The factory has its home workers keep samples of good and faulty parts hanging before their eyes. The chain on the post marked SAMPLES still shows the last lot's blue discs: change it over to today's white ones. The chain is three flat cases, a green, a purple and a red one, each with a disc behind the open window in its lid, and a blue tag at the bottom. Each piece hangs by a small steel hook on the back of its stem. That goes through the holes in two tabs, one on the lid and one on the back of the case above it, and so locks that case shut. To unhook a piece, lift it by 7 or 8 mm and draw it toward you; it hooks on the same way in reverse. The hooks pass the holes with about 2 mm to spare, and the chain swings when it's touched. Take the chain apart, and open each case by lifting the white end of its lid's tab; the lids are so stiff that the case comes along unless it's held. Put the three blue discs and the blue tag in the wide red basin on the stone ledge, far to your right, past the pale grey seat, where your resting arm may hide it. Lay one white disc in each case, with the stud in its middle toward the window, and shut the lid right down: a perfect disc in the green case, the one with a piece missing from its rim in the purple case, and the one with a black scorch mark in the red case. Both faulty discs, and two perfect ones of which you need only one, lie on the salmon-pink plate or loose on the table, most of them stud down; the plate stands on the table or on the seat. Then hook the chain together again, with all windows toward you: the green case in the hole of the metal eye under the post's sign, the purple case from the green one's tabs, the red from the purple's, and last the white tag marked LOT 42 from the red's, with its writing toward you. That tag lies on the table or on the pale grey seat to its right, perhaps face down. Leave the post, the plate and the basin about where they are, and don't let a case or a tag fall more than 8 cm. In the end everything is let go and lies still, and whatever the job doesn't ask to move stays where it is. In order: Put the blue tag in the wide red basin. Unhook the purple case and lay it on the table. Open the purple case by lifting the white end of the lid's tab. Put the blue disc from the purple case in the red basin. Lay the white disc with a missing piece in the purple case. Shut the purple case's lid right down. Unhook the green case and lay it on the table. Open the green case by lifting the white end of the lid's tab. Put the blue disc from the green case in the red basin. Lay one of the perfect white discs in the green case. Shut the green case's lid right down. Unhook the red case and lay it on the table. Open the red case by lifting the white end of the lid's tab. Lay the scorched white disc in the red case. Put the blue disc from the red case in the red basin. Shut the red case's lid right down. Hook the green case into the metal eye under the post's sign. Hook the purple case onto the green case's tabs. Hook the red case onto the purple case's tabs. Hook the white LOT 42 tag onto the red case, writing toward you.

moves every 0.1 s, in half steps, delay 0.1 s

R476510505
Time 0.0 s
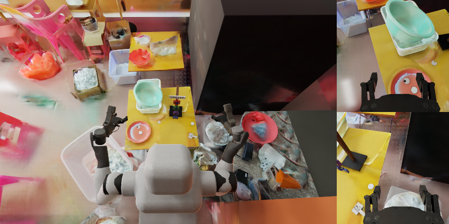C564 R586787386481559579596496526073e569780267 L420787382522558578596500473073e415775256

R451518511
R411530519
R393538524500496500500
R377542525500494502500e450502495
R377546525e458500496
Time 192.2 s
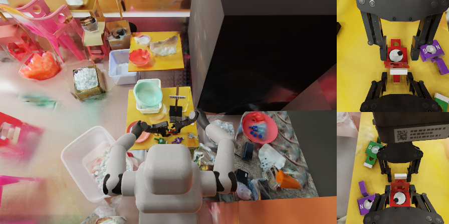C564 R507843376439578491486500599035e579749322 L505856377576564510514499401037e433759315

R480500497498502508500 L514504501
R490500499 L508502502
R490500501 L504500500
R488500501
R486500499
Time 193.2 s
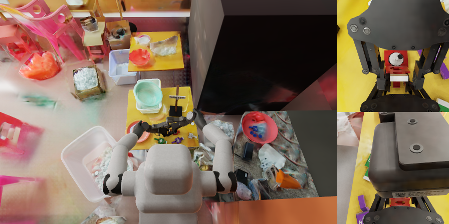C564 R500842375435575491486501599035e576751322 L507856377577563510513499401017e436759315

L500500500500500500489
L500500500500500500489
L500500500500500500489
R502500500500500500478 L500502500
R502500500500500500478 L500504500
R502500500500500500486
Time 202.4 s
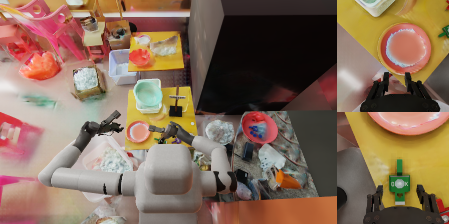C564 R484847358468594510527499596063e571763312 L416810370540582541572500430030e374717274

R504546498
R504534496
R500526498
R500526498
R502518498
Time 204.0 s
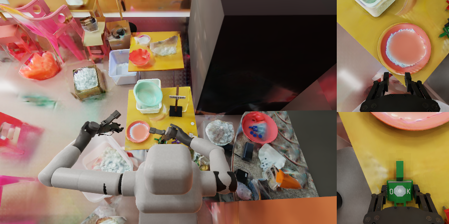C564 R485854357468594509527500596048e569764311 L416810370540582541572500430030e374717274

R494444506
R494480504
hold
hold
R502478500
R502456500
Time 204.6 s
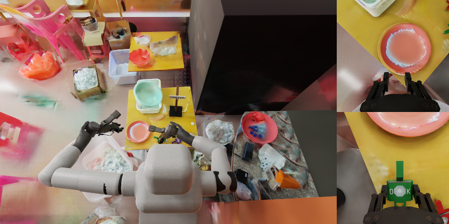C564 R485846358468594509527500596048e573763311 L416810370540582541572500430030e374717274

R497440516511504509490
R497438526523508517490
R502444532533512524490
R498444536542512530490
R502448536544514532490
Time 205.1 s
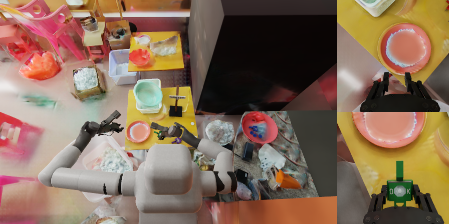C564 R485830366455582534535481592048e581766303 L416810370540582541572500430030e374717274

R504448534542514532490
R510448532540518532490
R516446533542520532490
R522446529538524532490
R528444529534528532490
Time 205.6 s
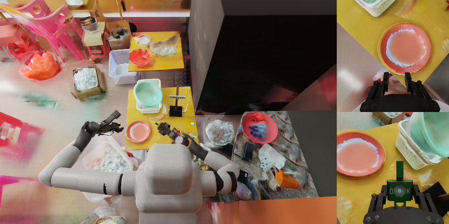C564 R487815376445545570559461571048e589771286 L416810370540582541572500430030e374717274

R532442526534528532490
R534442526534528532490
R539446522534530532490e471522450
R541446520532530534490e461524456
R549452515526532537490
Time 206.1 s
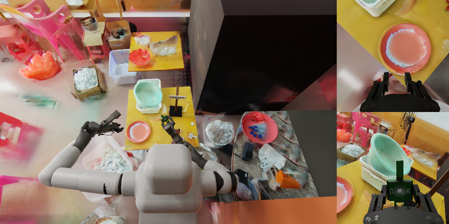C564 R496798383459502591585466540048e584776275 L416810370540582541572500430030e374717274

R553450515526534537490
R555452511524536535490
R557454509524536535490
R548460507522530531490
R540470508518524527490
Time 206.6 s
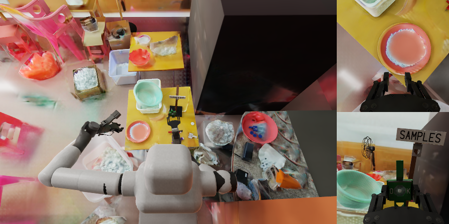C564 R509785386489474596599488508048e574779271 L416810370540582541572500430030e374717274

R529480510511516519490
R517488515507510512490
R511492525504506504490
R508494538
R507494552
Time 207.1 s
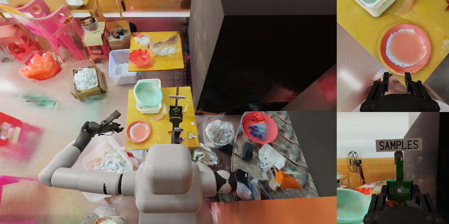C564 R514781390503466594600500496048e567780274 L416810370540582541572500430030e374717274

R503496560
R503496550
R504496536
R501498518
R500498508
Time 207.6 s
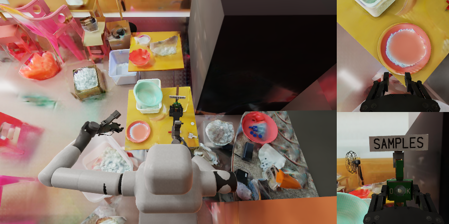C564 R515780401504466594600500496048e564779281 L416810370540582541572500430030e374717274

hold
hold
hold
R500498506
R501500512
R501500510
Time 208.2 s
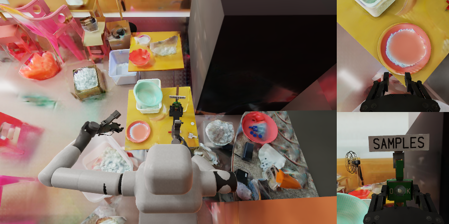C564 R515780402504466594600500496048e564779282 L416810370540582541572500430030e374717274

R500498508
R500498506
R500498506e511496515
R500498506e513494515
R498496504
